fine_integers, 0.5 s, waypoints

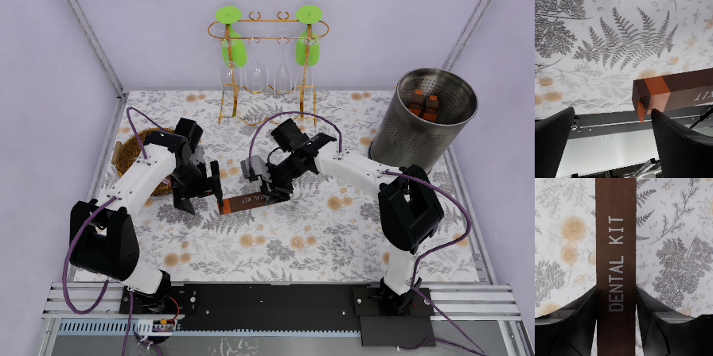R 257 27 107, -19 68 -70, 97 25 -2, 34. L 226 186 115, 3 -23 -97, 20 -95 23, 79. Camera -171 14 943, 50 1 -86, 1 -100 -1
25724,2703,10738,-14996,-19254,-6055,3450,22610,18634,11491,28947,3009,91,7911

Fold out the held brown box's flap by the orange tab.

25737,2714,10744,-14992,-19256,-6065,2425,22107,20733,10946,28842,4031,227,8006
